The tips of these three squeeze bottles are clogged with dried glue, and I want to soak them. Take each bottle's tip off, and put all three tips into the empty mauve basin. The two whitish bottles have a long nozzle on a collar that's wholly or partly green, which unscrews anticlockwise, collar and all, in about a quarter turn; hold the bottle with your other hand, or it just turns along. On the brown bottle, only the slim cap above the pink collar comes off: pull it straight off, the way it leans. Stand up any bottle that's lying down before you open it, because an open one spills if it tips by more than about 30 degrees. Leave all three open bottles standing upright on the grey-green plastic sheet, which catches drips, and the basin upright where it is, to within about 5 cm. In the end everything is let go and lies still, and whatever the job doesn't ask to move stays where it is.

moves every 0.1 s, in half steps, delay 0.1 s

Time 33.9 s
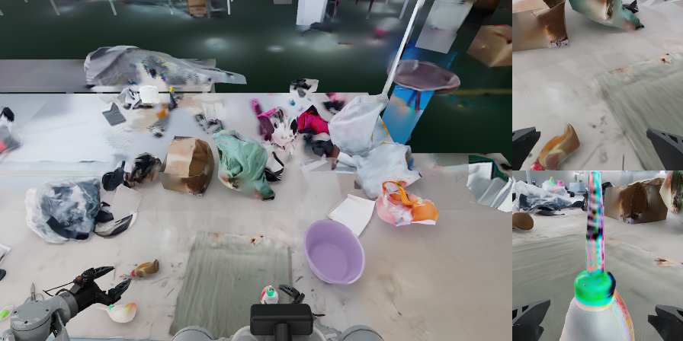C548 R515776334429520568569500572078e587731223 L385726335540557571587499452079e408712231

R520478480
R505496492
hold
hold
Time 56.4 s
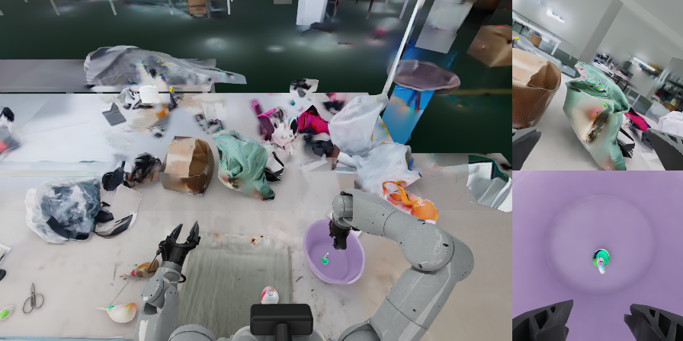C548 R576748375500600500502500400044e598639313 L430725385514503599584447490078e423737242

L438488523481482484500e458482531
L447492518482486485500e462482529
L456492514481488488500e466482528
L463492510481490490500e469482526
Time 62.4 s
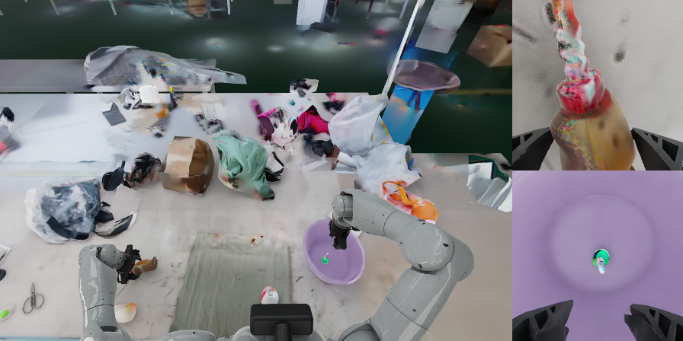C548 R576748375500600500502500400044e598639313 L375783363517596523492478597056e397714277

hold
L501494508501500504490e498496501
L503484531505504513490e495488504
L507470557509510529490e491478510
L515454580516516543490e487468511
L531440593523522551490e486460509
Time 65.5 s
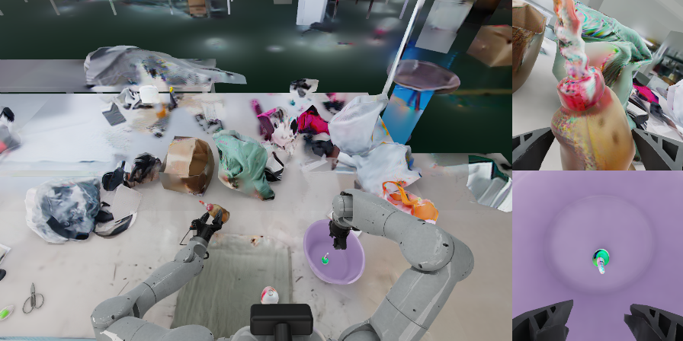C548 R576748375500600500502500400044e598639313 L458755417533507594586456473056e401710296

L699550421530578529490e546522560
L680558399528578528490e544516556
L648564389523574528490e542510550
L614566389519566527490e538504544
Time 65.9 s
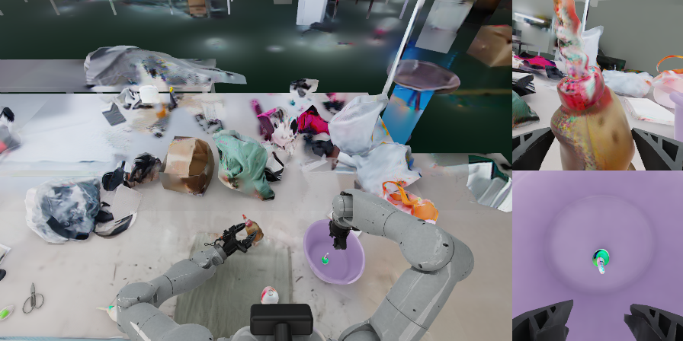C548 R576748375500600500502500400044e598639313 L499765398579501561560484422056e410715307

L579558402515554524490e530500536
L549546426511542517490e524500525
L525526459506524511490e515500516
L508508488504508505490e505498507
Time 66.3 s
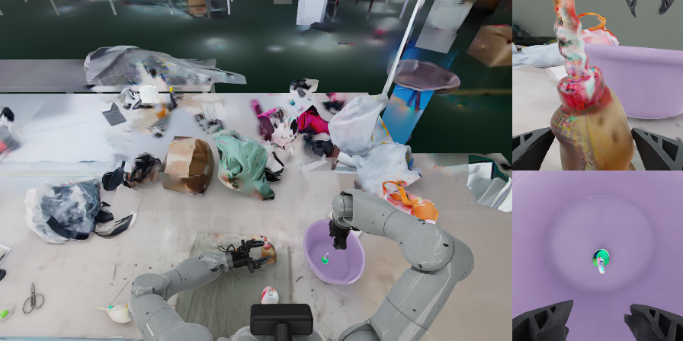C548 R576748375500600500502500400044e598639313 L514776379595510529529499404056e416715313

L504498499
L504498500
L504498500
L504498500
hold
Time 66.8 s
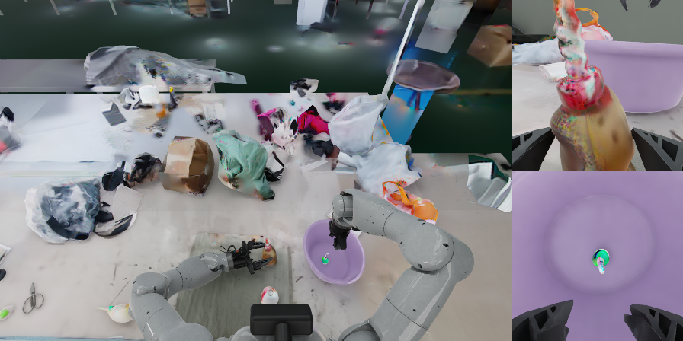C548 R576748375500600500502500400044e598639313 L514777378596511527527500404056e417715314

hold
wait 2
L500504500
L500508500
L499510498
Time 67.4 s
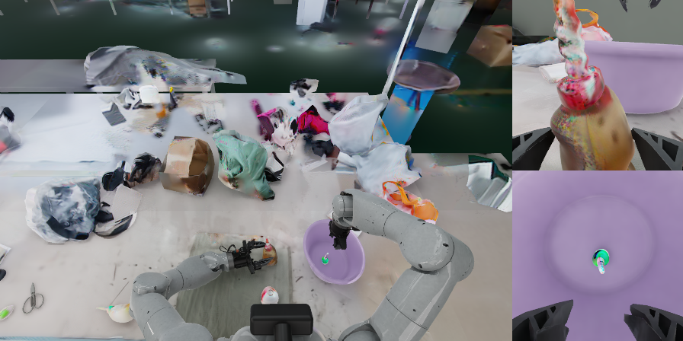C548 R576748375500600500502500400044e598639313 L515777379596511527527501404056e417715314

L499510496
L499510498
L501512497
L501514497
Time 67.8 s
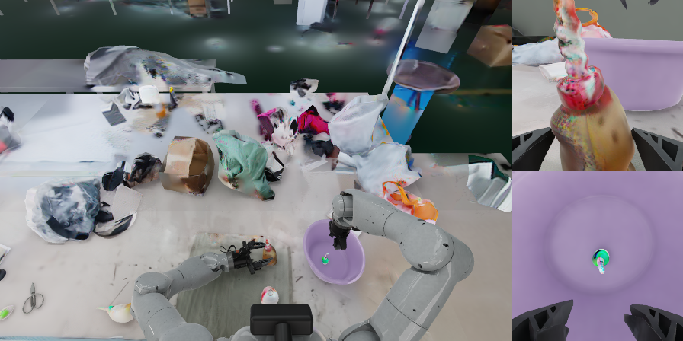C548 R576748375500600500502500400044e598639313 L515778379596510527527501404056e418716315

L500500500500500500490
L500500500
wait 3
R500498504500500496500e493498505
R497494520500506489500e473498519
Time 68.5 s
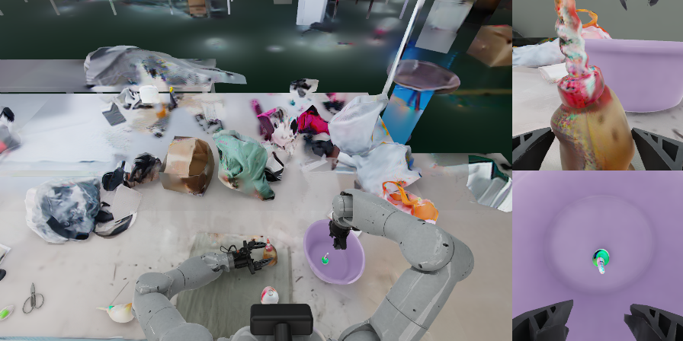C548 R576748375501600500501500400044e596639315 L515778379596510527527502404056e418716315

R488488541498510484500e446500537
R467484555498512477500e421504551
R438484562497514475500e400514559
R398490558497514480500e382526561
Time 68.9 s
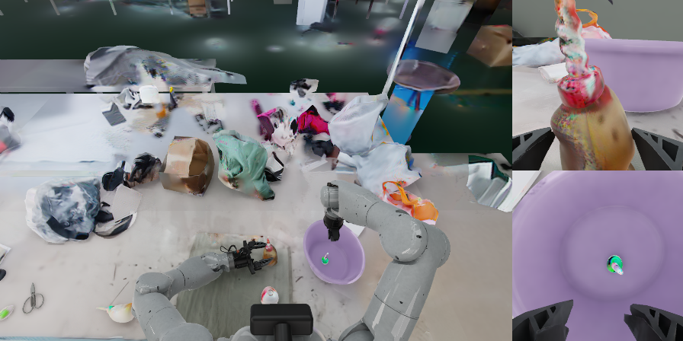C548 R572745383513599498492499400044e585640321 L515778379596510527527502404056e418716315

R359500546497514486500e374538556
R327512524495512491500e370548547
R308522499495510498500e373556532
R305528477493508503500e386556519
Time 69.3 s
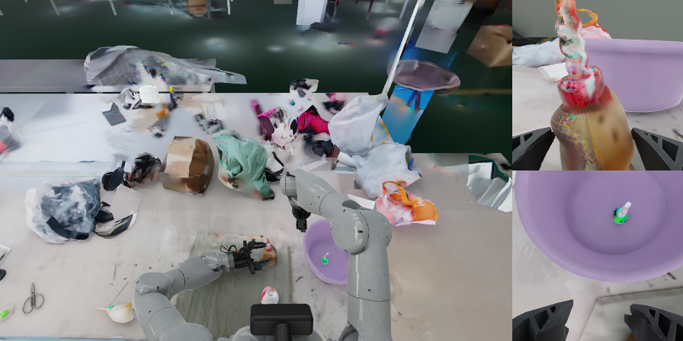C548 R543745391522597492480497402044e561647331 L515778379596510527527501404056e418716315

R323526462489506506500e403554509
R359522459490504508500e426542502
R412516471494502507500e457526499
R465508487e482510498
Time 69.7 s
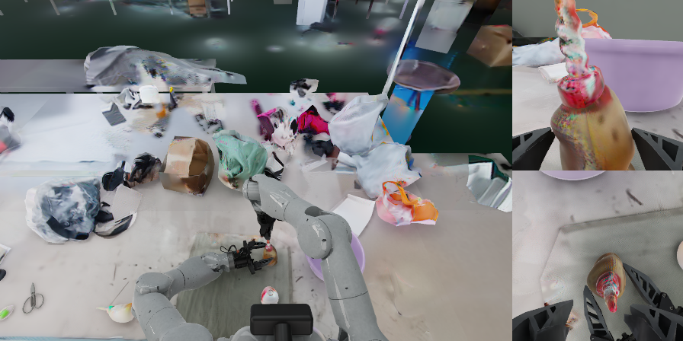C548 R511749384517597485475490404044e543656333 L515778379596510527527501404056e418716315

R492502496
hold
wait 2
R507528497e508508505
R523578487e528526517
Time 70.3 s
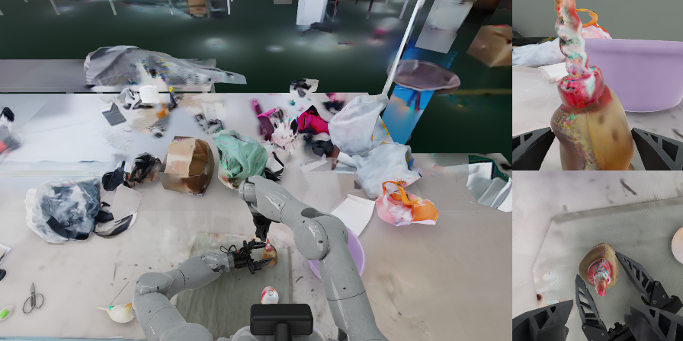C548 R509750383517597485475490404044e542658333 L515778379596510527527501404056e418716315

R526592473e533532520
R512552476e519520512
R500512489
hold
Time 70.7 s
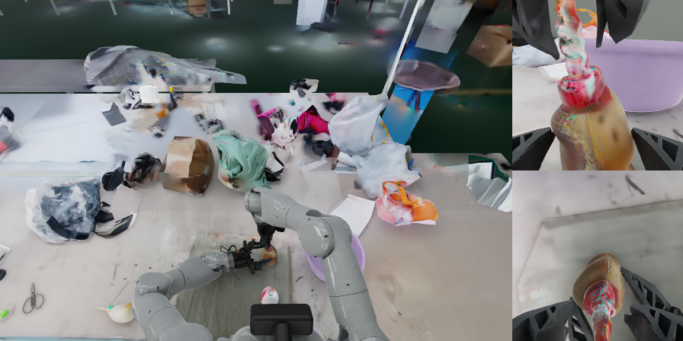C548 R512763380517597485475489404044e546662336 L515778379596510527527501404056e418716315

hold
hold
R500500500500500500460
R500500500500500500460
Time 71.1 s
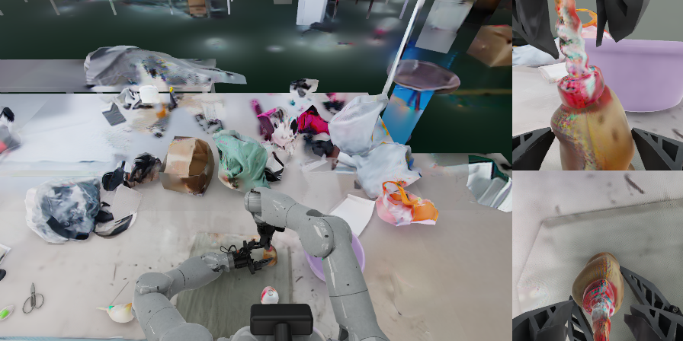C548 R512763380516597485475489404029e546662336 L515778379596510527527501404056e418716315

R500502500500500500471
R500502500502500499484
R500500500500500500484
R500500500500500500484
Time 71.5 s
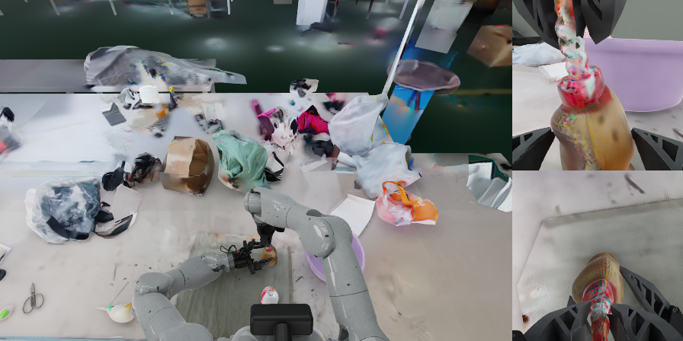C548 R512763380517597485475489404017e546661336 L515778379596510527527501404056e418716315

R500498500
R499492503
R499488503
R497484503e481484490
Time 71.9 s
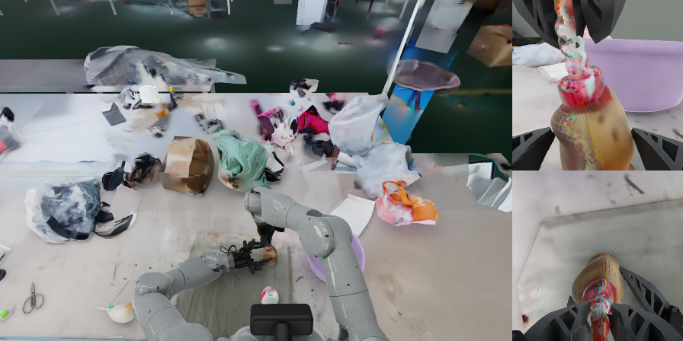C548 R512762380517597485475489404017e546661335 L515778379596510527527502404056e418716315

R495478504e476480488
R494472507
R490462508 L497506499
R486454509 L497512497
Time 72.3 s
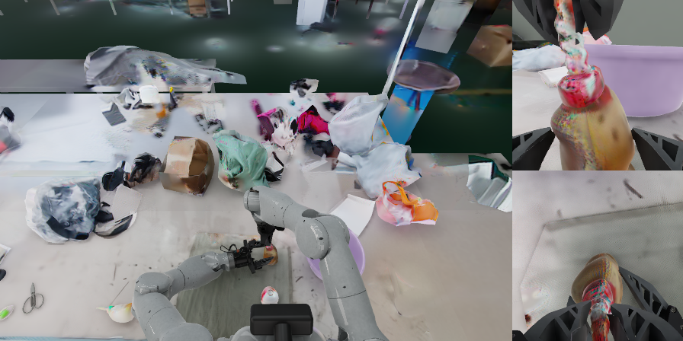C548 R512758380517597484474489404017e543658334 L515778378596510527527501404056e418716315

R495456508
R498454505
R501470504
R501490502
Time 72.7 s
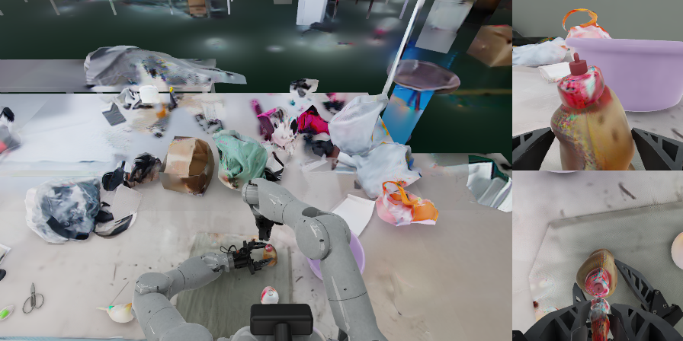C548 R511751381516597485475489404017e542655332 L515778378596510527527502404056e418716315

hold
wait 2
R522498507501502497490e508494499
R574494521505512496490e534480500
R645492533510522492490e568462498
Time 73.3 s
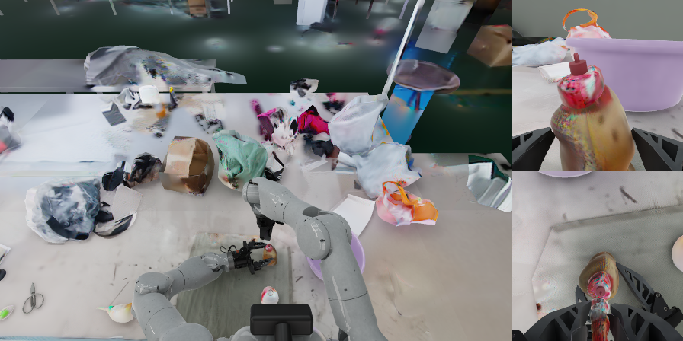C548 R517750383517597486472491404017e547652331 L515778379596510527527502404056e418716315

R702488527511532489490e596448490
R727490502510540492490e616444478
R728498470509544495490e624446466
R705508436504542499490e620454455
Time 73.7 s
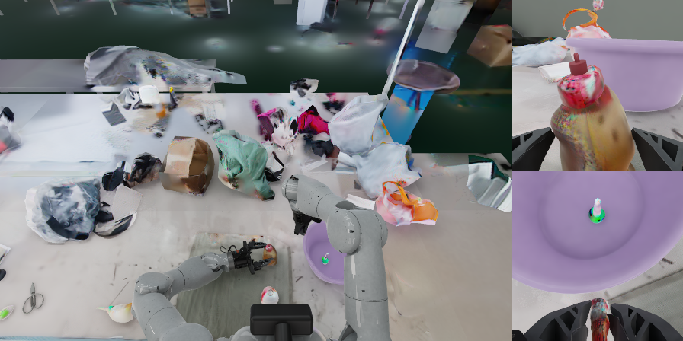C548 R555749386520597489451500413017e563644329 L515778379596510527527502404056e418716315

R660516419501538504490e606466452
R611518424500530506490e585478458
R561514445498518505490e552488472
R521504477499508503490e521496488
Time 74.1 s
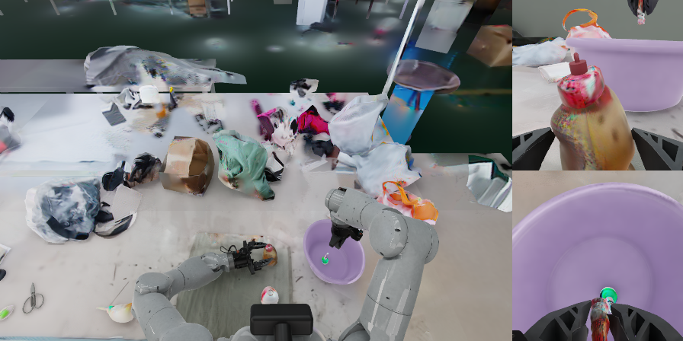C548 R586753371516598485431500427017e583637321 L515778379596510527527502404056e418716315

R502500495
hold
hold
hold
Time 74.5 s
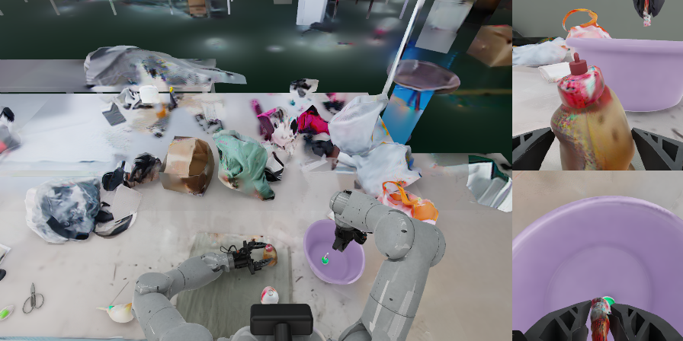C548 R586753370515598485431500428017e585638321 L515778379596510527527502404056e418716315

hold
R499520503e501512508
R500570506e504542533
R503628503e505580554
R507662489e507602559
R507656478e506602549
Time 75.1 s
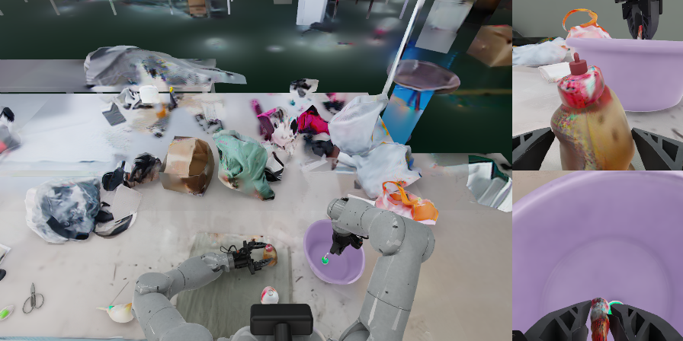C548 R587770372515598487431501428017e585647326 L515778379596510527527502404056e418716315

R504608475e505574530
R501548485e502532512
R499512496
hold
